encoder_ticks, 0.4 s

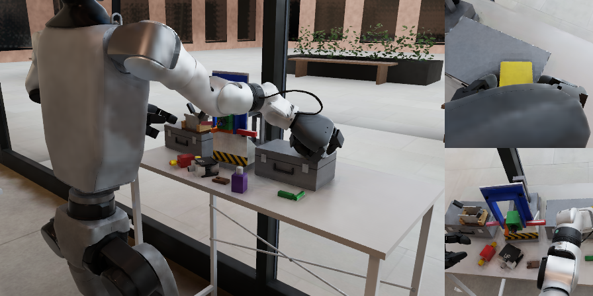R joints -60 -8 -24 58 -34 51 -30, 435 -226 95, 63 31 -71, 47 -88 2, 56, tips -28 53 130, -29 118 127, -56 47 56. L joints -11 57 -27 -2 -58 16 4, 284 136 144, 11 -99 -7, 95 12 -28, 35, tips 12 56 126, 10 97 131, 44 34 51. Camera -389 -638 381, 72 62 -30, 65 -76 0
1368,1956,1775,2703,1662,2632,1711,56,-28,53,130,-29,118,127,-56,47,56,1920,2693,1736,2020,1390,2228,2096,35,12,56,126,10,97,131,44,34,51

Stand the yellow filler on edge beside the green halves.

1371,1957,1773,2701,1665,2631,1711,58,-27,54,130,-29,118,127,-56,47,56,1920,2693,1736,2020,1390,2228,2096,41,12,56,126,10,97,131,44,34,51
